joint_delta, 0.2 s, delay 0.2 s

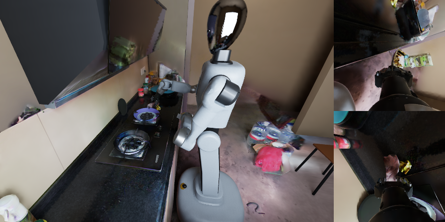R joints -61 47 33 89 144 22 65, 523 -493 40, 49 -1 -87, -75 49 -44, 46. L joints 43 -91 62 -77 -99 9 -23, 142 -398 -52, 0 -81 -58, -31 -55 77, 4. Camera 147 849 728, 14 -87 -48, -99 -16 0

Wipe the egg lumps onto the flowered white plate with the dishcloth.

R440506534559496546493455 L500500500500500500500496
